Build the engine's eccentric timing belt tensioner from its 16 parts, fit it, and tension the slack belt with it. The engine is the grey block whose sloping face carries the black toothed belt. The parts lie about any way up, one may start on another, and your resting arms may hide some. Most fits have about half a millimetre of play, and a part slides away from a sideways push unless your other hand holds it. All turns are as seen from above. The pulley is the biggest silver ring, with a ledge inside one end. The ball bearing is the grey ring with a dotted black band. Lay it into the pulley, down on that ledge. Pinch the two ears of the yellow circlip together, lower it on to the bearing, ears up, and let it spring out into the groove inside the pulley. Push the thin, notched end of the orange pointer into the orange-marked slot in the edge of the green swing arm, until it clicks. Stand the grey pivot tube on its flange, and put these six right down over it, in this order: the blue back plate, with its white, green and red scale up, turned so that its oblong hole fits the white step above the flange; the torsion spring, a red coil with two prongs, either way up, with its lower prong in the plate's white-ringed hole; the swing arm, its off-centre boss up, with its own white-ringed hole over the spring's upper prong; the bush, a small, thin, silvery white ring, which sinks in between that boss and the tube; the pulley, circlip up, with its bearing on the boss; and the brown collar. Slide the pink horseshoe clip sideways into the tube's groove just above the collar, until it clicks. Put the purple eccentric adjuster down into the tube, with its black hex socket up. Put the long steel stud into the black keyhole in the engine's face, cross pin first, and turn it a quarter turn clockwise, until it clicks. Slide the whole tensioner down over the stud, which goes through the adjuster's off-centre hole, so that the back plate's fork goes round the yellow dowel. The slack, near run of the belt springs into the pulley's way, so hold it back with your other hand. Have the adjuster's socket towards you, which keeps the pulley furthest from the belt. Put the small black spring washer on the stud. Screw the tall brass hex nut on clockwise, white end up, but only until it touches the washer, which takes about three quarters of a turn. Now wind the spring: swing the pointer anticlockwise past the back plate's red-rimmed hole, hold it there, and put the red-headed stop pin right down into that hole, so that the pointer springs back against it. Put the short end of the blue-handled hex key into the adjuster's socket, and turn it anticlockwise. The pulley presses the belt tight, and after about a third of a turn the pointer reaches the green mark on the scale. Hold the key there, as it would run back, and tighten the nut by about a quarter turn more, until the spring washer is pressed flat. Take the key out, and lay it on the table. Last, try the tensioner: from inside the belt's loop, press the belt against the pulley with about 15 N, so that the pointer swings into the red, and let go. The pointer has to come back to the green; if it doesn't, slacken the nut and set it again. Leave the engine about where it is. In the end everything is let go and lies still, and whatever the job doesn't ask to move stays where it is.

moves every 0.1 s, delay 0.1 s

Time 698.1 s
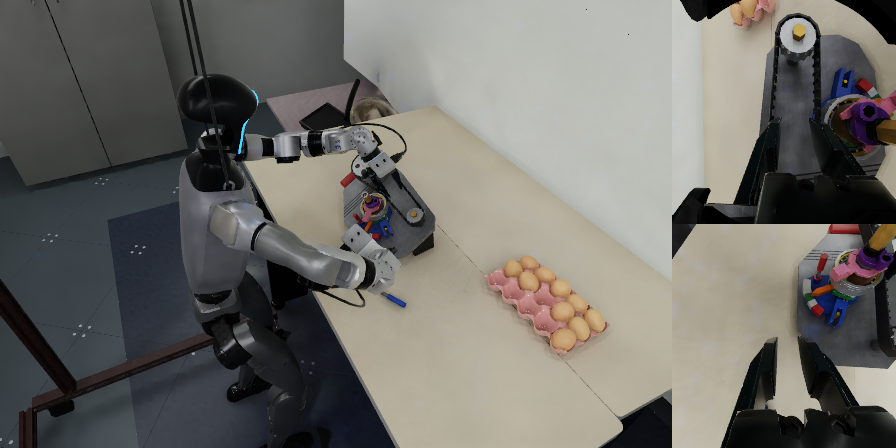C542 R516697439485565575571455554021e491644385 L536683482555580474418545465032e467655495

L498502501
L499502501
L499502500500500501505
L499502500500500501505
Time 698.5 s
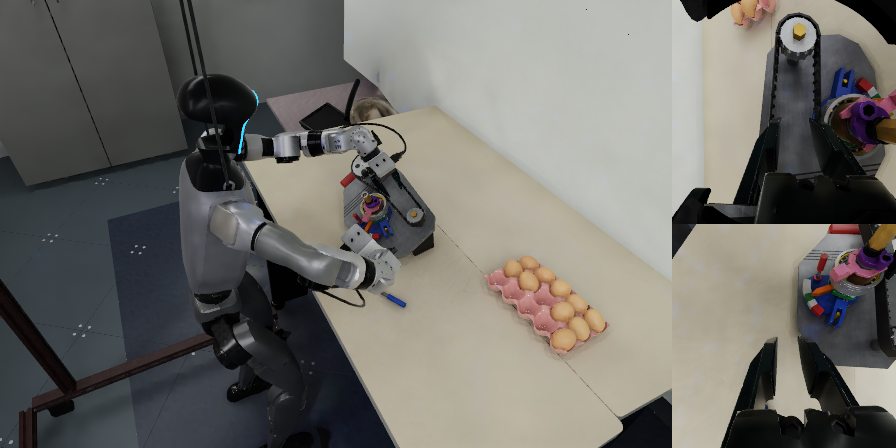C542 R516697439485565575571455554021e491644385 L536683482555580474418545465032e466656495

L499502500500500501505
L499502500500500501505
L499502500500500501505
L499502500500500501507
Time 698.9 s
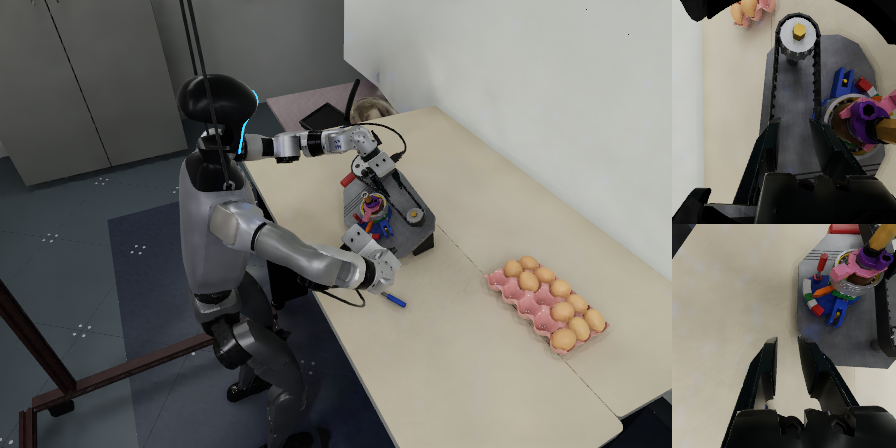C542 R516697439485565575571455554021e491644385 L536683482555580474418545465033e466655495

L499502500500500501507
L500502500500500501506
L500502500500500501506
L500502500500500500506
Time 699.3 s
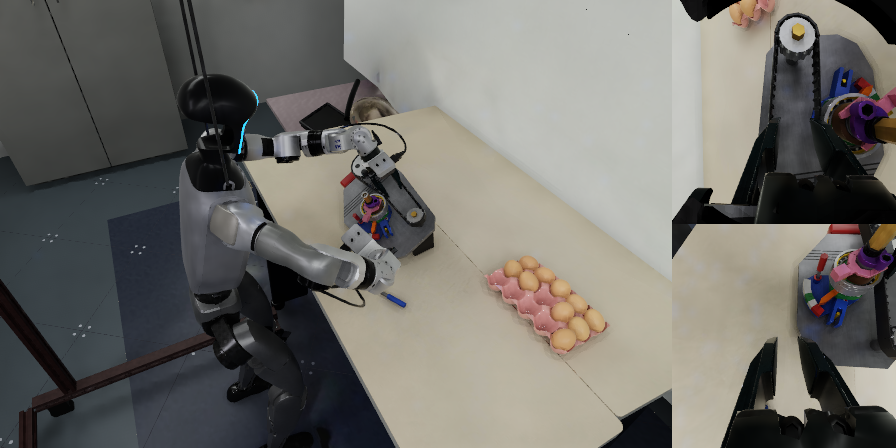C542 R516697439485565575571455554021e491644385 L536683482554580474417544465034e466655495

L500502500500500500507
L500501500500500500507
L500502500500500500507
L500502500500500500507
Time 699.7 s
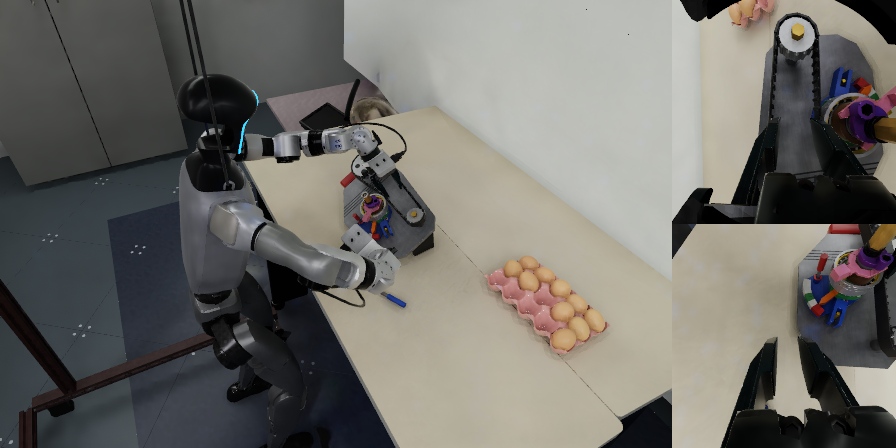C542 R516697439485565575571455554021e491644385 L536683482554580474417544466034e467655495

L500501500500500500506
L500502500500500500506
L500501500500500500507
L500502500500500500506
L500502500500500500506
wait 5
L500502500500500500496
hold
hold
hold
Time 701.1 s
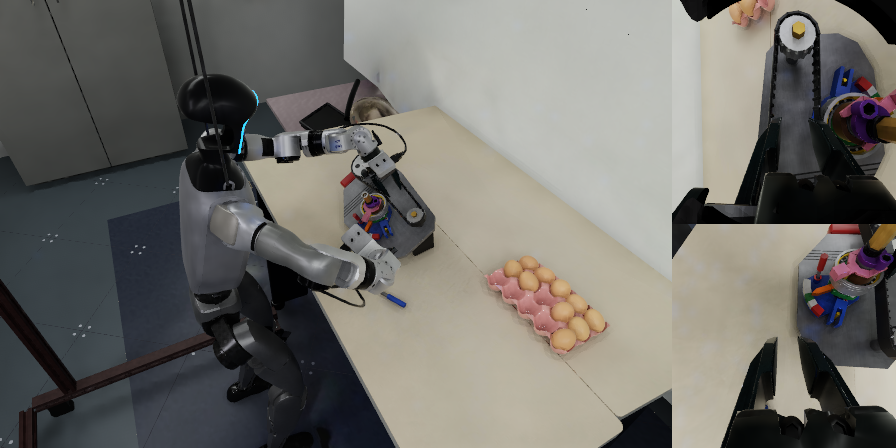C542 R516697439485565575571455554021e491644385 L536684483554580474417545465031e466655495

hold
hold
L500500500500500500494
L500500500500500500494
hold
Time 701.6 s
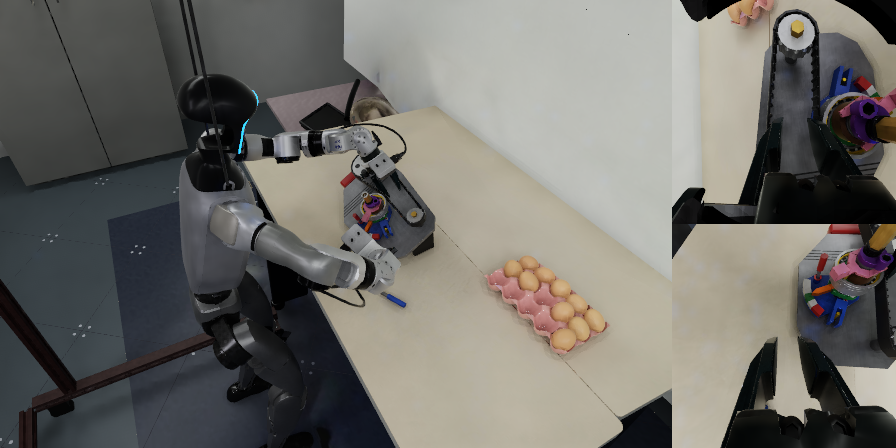C542 R516697439485565575571455554021e491644385 L536684482553581474417544465025e466656495

L501498500
L501498500
L501498500
L501498500500500499494
L501498500500500499494
L501497500
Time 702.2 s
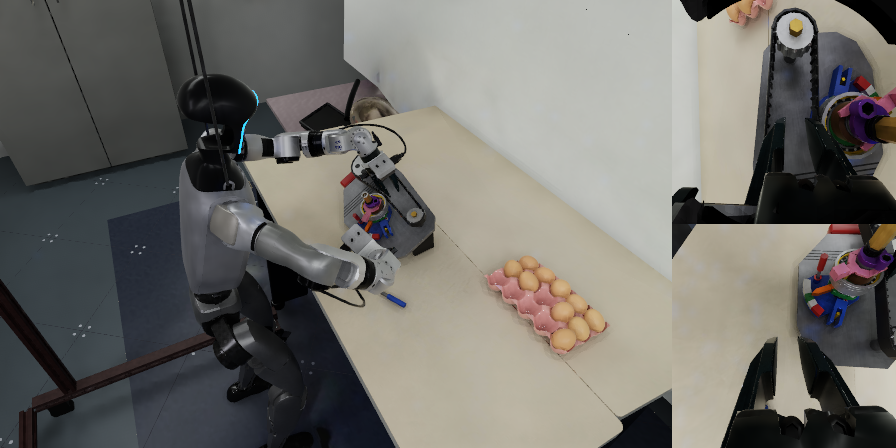C542 R516697439485565575571455554021e491644385 L536685482553581474417544465021e466656495

L501497500
L501497500
L501497500
L501497500500500499494
L501497500500500499494
L501497500
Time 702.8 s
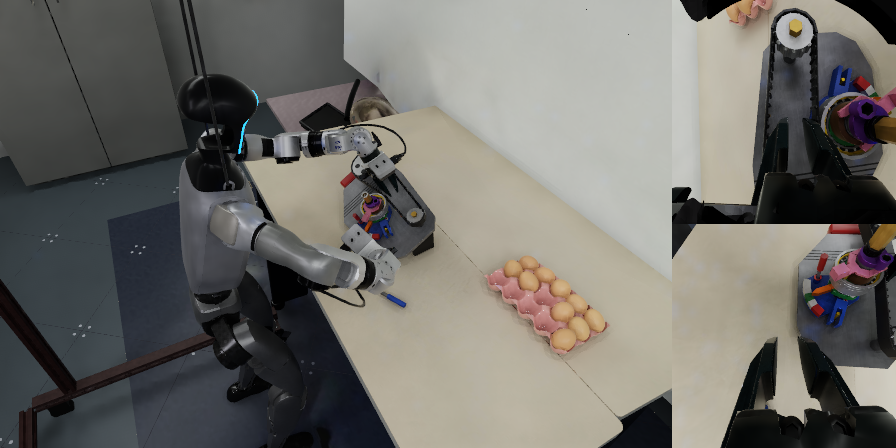C542 R516697439485565575571455554021e491644385 L536685482553581474417544465015e466656495

L501497500
L501497500
L501498501
L501498501
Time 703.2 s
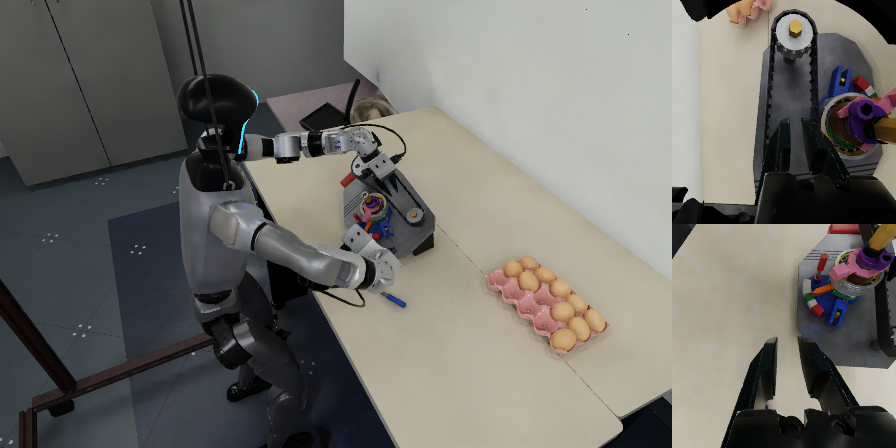C542 R516697439485565575571455554021e491644385 L536684482554580474417544466014e466656495

L501498501
L501498501
L501498501
L501498501
L501498501
L501498501
L501498501
L501498501
L501498501
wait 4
L497493498
L493487496
L490480493
L488477491
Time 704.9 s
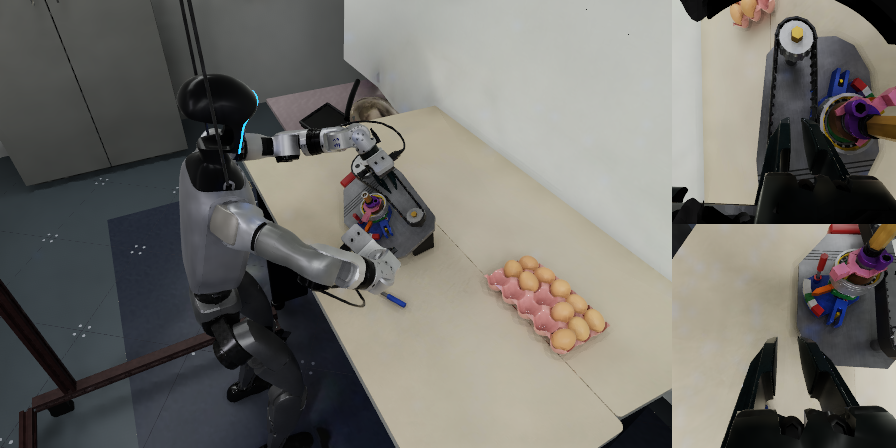C542 R516697439485565575571455554021e491644385 L535681482554580474417544465014e466655496

L485473490
L482470489
L472479494497498498540
L464490500494496495540
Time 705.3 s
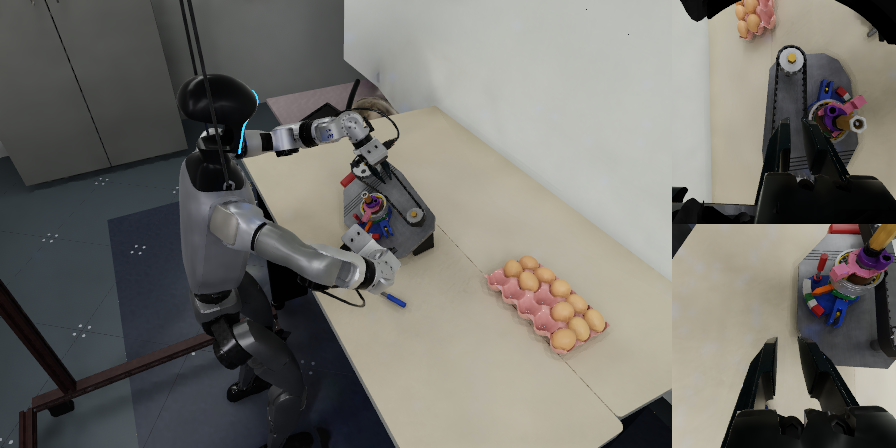C542 R516697439485565575571455554021e491644385 L529671479554580474418545465021e464653499

L458500505492495493532
L458502506492496491512
L461503508492495490500
L463502509492495490500
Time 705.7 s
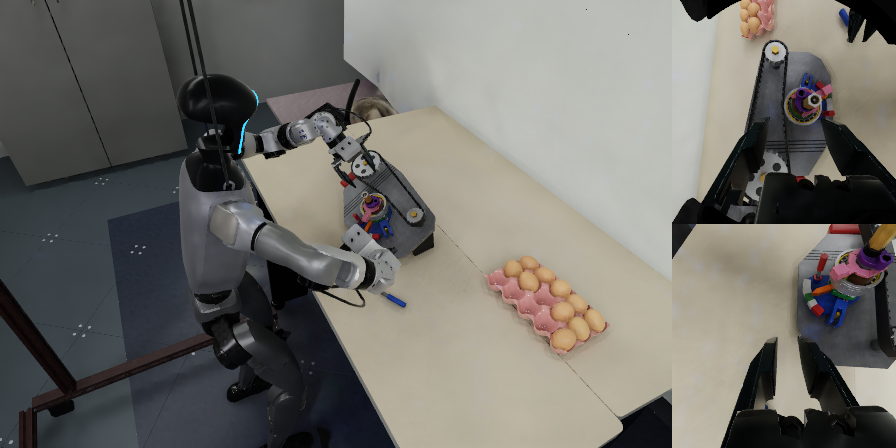C542 R516697439485565575571455554021e491644385 L513673482562573470424546455059e453661508

L471499507494496491500
L477498507495497493500
L488498503497498496500
L494500502
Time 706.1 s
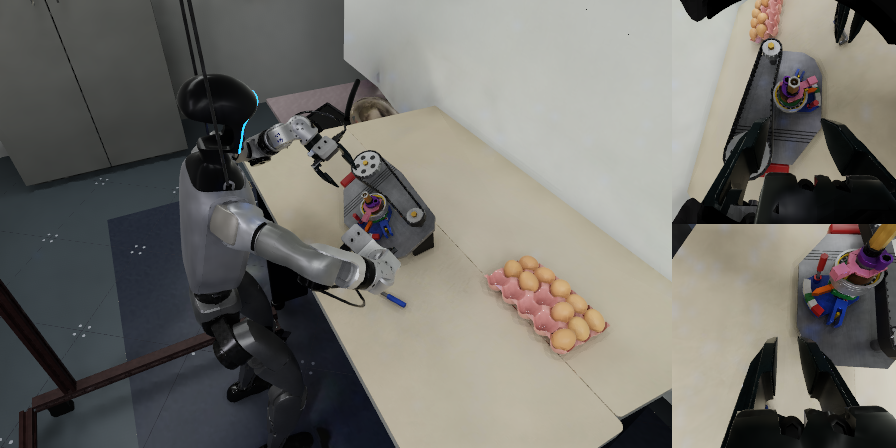C542 R516697439485565575571455554021e491644385 L504673485569565468430550449059e444668510

L498501501
L499502501
L499503501
L499504501
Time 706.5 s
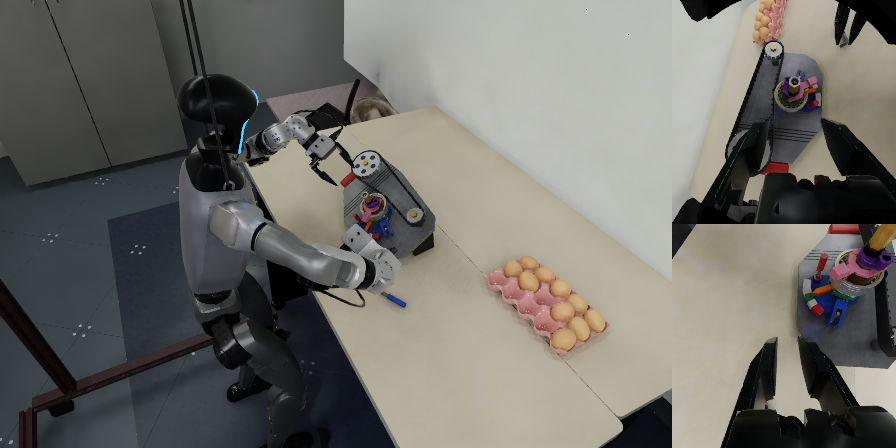C542 R516697439485565575571455554021e491644385 L504673485569565468430550449059e443668510

L499504501
L499504501
L499504501
L499504501
L498504501
L499503501
L499502500
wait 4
R499494495500500500540 L494498505500500500511
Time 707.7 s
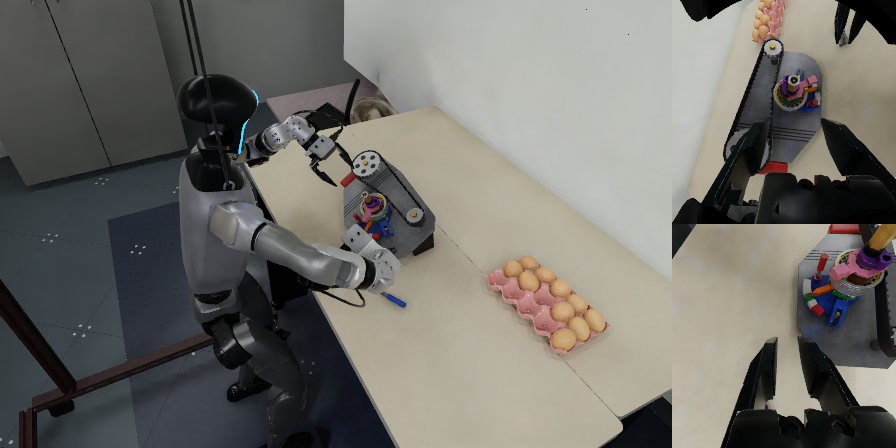C542 R516697439485565575571455554021e491644385 L504673485569565468430549448059e443668511

R498488489500500500540 L488493510500500500511
R496480484501500500534 L482487515500501499506
R495475481501500500515 L479484517
R494474480501499500505 L481485515
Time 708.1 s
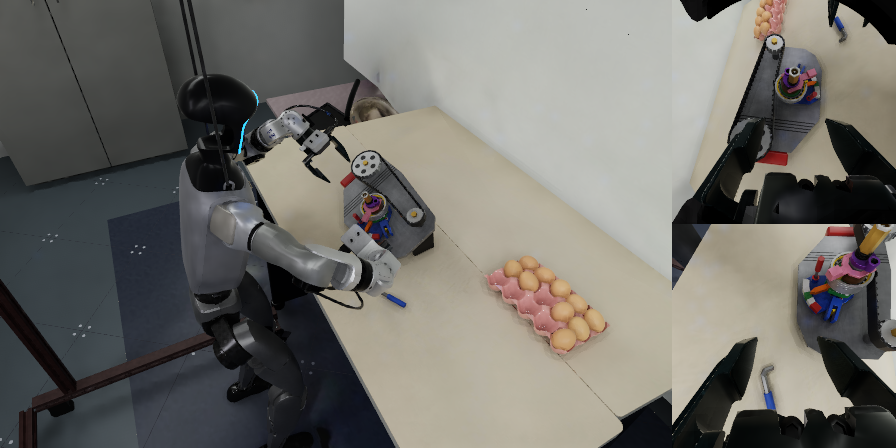C542 R516693434486565574572455553066e488642382 L500671489569565469430549448070e439667513

R494475481 L484486513
R495480485 L491491507e489491507
R496483488 L496496503e492491505
R498489494
